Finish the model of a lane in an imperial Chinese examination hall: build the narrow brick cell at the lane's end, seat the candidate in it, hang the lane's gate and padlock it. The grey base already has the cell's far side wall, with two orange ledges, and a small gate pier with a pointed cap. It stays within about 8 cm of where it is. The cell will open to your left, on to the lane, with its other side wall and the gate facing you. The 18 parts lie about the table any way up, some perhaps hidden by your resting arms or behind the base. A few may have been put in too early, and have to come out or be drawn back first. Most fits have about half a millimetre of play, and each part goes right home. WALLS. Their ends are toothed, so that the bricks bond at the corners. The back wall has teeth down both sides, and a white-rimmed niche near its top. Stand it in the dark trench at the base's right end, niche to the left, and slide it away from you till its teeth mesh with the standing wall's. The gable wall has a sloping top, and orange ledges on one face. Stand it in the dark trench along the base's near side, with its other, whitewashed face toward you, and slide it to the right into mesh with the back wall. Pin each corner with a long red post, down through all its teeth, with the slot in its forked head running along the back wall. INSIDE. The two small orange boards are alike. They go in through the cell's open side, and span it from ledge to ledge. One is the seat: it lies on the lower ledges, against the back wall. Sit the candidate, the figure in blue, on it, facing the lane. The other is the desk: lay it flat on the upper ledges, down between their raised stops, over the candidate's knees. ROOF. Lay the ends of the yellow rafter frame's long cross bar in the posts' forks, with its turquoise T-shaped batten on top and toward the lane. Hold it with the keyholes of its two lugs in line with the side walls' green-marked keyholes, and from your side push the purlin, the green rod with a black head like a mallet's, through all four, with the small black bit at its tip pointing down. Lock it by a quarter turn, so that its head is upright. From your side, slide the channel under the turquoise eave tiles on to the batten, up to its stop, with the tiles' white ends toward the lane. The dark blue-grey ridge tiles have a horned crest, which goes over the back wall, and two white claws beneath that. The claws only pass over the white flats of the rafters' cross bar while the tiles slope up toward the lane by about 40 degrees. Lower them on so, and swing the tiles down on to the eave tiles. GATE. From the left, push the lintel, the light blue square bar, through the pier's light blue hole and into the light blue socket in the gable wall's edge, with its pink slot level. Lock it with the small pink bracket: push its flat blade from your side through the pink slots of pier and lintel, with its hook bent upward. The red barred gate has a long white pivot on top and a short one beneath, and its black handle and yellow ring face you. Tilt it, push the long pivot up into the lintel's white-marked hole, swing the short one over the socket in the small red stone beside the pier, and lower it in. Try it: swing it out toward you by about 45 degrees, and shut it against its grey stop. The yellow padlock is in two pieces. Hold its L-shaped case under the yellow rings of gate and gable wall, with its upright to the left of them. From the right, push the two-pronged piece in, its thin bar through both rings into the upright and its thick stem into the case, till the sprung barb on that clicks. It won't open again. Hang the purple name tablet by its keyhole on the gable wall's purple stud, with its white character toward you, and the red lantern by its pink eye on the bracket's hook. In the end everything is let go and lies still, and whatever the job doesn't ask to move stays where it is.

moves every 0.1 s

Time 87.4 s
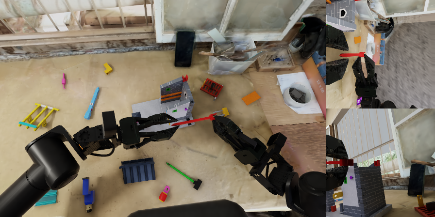C567 R543640302429490570481598495013e641586223 L513635295595518527527501404017e394632215

R501501501
hold
L496499499
L492498498
L488497497
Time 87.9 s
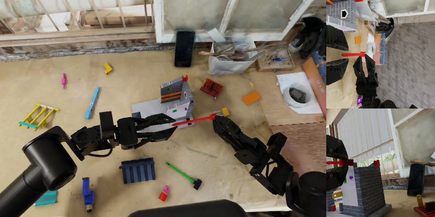C567 R543640303429490570482598495013e641586223 L511634294595518527527501404017e392630214

L486496496
L481496495
L476495494
L480498496
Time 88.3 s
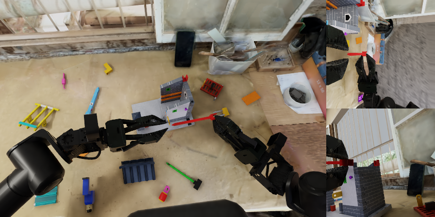C567 R543640303429490570482598495013e641586223 L504633292595517527527501404017e388623209

L487499497
L494499498
L498500500
hold
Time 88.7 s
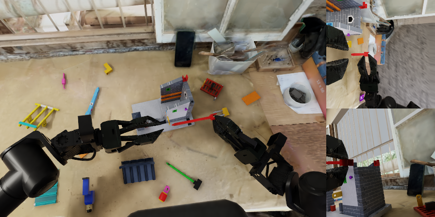C567 R543640303429490570482598495013e641586223 L502633291595518527527501404017e386620207

hold
R501498502503498498490
R502497503505497497490
R505491507511494493490
R506487509515490490490
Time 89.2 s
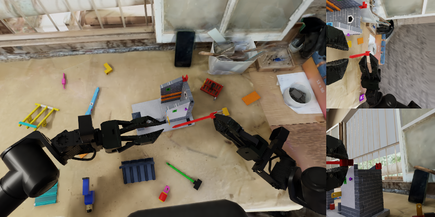C567 R544638304424488563488599505013e641586223 L502633291595518527527501404017e386620207

R506480516522487486490
R504475519526485483490
R499469521528485483490
R494467520529484484490
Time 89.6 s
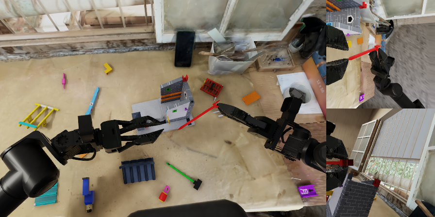C567 R544629310409489540506592539013e641586226 L502632291595518527527501404017e386621207

R488465519529483484490
R486464520529483484490
R487462519528481485490
R489460518528480485490
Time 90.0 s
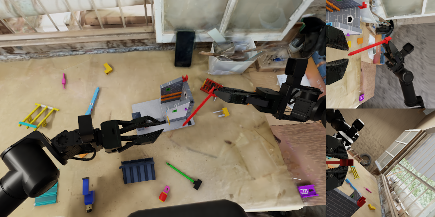C567 R539618315401503511510567573013e638593235 L502632291595518527527501404017e386621207

R496458517527479486490
R502457514525478486490
R500461512525479486490
R495464507526479487490e476499543
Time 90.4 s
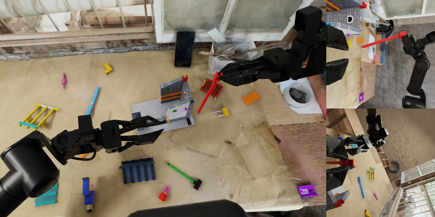C567 R540606319405526484495537593013e630597251 L502632291595518527527501404017e386621207

R483477500525482488490e479499532
R473486497524485490490
R472496492520488491490
R475501491516491493490
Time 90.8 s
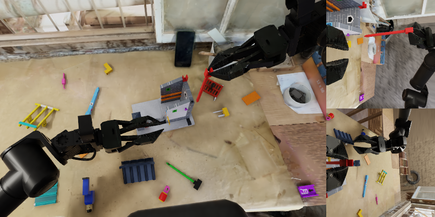C567 R531602318413545478480508598013e624596261 L502632291595518527527501404017e386621207

R483504494510494495490
R488504495506496497490
R494503497503498498490
R498501498
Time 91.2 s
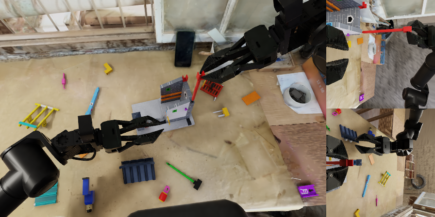C567 R527603317416550478475501597013e623596262 L502632291595518527527501404017e386621207

hold
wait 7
R500502500
R501504500
R501505500
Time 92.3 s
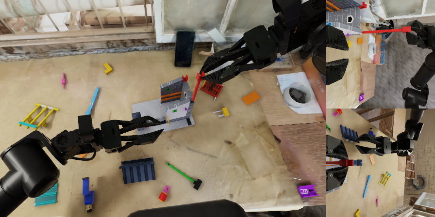C567 R527604317416550478475501597013e623596262 L502632291595518527527501404017e386621207

R501506500
R500506501
R500506501
R501506501
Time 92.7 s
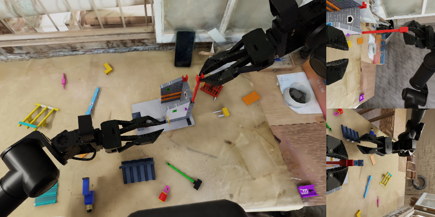C567 R527606317416550478475501597013e623596262 L502632291595518527527501404017e386621207

R501506501
R501506501
R501506501
R501506501
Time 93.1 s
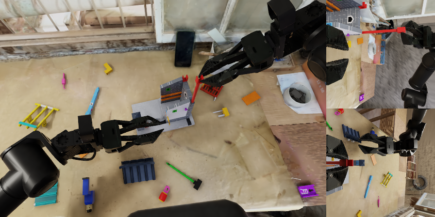C567 R527608317416550478475501597013e623597261 L502632291595518527527501404017e386621207

R501506501
R500504500
R500502500
hold
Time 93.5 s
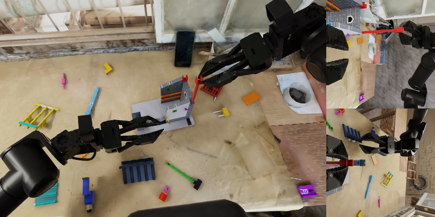C567 R527609317416550478475501597013e623598261 L502632291595518527527501404017e386621207

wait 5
R501503500
R501507500500500501490
R501510500
R501511500499500501490
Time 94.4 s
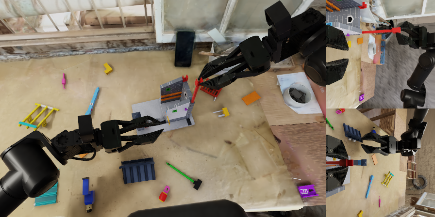C567 R528611317416549478475500597013e624599260 L502632291595518527527501404017e386621207

R501511500
R502512501
R502512501500500501490
R502512501
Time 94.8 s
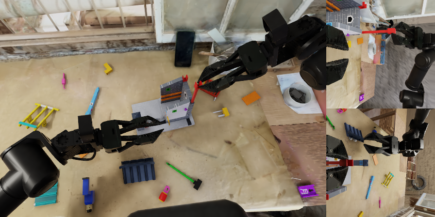C567 R528615317415548478475500597013e624600259 L502632291595518527527501404017e386621207

R502512501
R501512501
R501511501
R501510501
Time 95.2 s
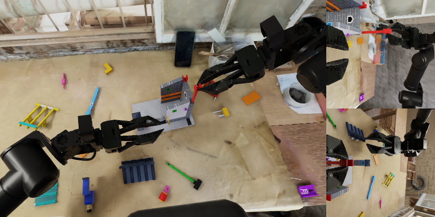C567 R528618317415547478474499597013e625602258 L502632291595518527527501404017e386621207

R501509501
R501507501
hold
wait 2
R501505501
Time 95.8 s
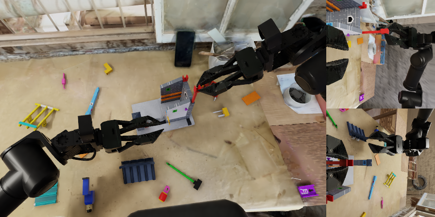C567 R528620317415548478475500597013e625602258 L502632291595518527527501404017e386621207

R500509500
R500513500
R500515500
R500516500
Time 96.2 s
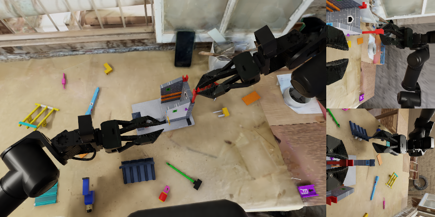C567 R528625317415548478475500597013e625604257 L502632291595518527527501404017e386621207

R500516500
R499515500
R499515500
R499516500
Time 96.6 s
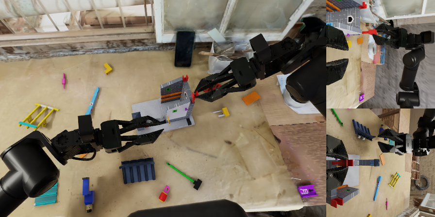C567 R528631317415548478475500597013e625606256 L502632291595518527527501404017e386621207

R499516500
R499515500
R499515500500500499490
R499512500
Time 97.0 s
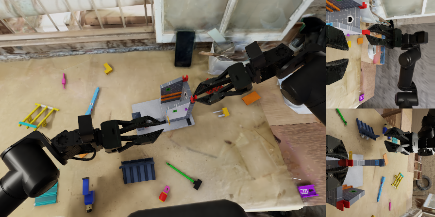C567 R528637317415549478475500597013e624607256 L502632291595518527527501404017e386621207

R499509500
R499507500
R499508500e497508499
R499504500e498507499
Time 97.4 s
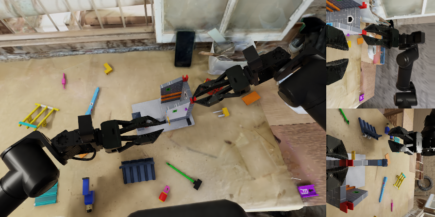C567 R528639317416549478475500597013e624609256 L502632291595518527527501404017e386621207

hold
hold
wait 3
R500500500500500500514
R500500500500500500512
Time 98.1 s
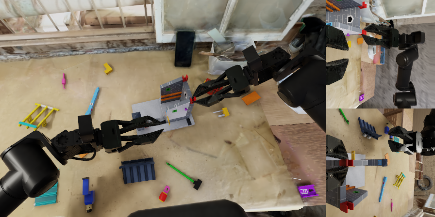C567 R528640317415549478475500597017e624610256 L502632291595518527527501404017e386621207

R500500500500500500510
hold
hold
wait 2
R503497501
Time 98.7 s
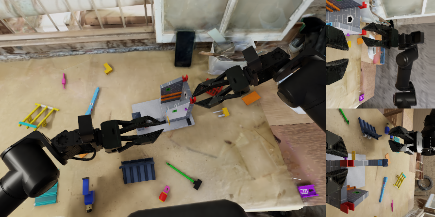C567 R528640317416549478475500597024e624610256 L502632291595518527527501404017e386621207

R506496502
R510494503
R511493503
R514491504
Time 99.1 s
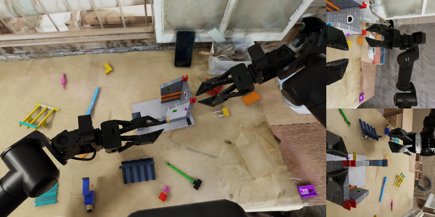C567 R531638317416549478475500597024e624609255 L502632291595518527527501404017e386621207

R517490505
R514491505
R510494504
R505497501
